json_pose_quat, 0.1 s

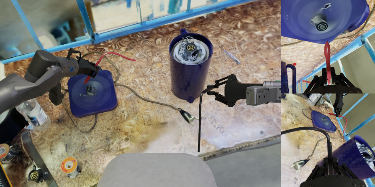R 451 -109 175, 20 94 -27, 74 3 67, 11. L 556 261 142, 62 -24 -75, 55 81 20, 10. Camera -4 -9 845, 54 13 -83, 9 -99 -9
{"right": {"position": [0.451, -0.109, 0.175], "rotation": [0.176, -0.386, -0.698, -0.578], "gripper": 0.011}, "left": {"position": [0.556, 0.261, 0.142], "rotation": [0.354, 0.309, 0.883, -0.012], "gripper": 0.010}}

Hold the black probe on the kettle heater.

{"right": {"position": [0.458, -0.118, 0.190], "rotation": [0.179, -0.397, -0.682, -0.588], "gripper": 0.000}, "left": {"position": [0.559, 0.260, 0.151], "rotation": [0.360, 0.310, 0.880, -0.011], "gripper": 0.000}}
